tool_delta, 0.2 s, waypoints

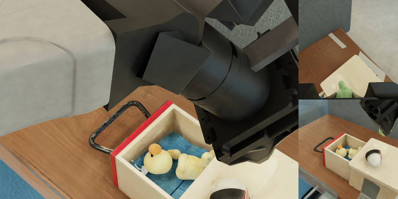R 106 408 257, 67 73 13, 18 1 -98, 26. Camera 593, 0 79 61, 100 0 0

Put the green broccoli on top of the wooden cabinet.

R498518541497500502494
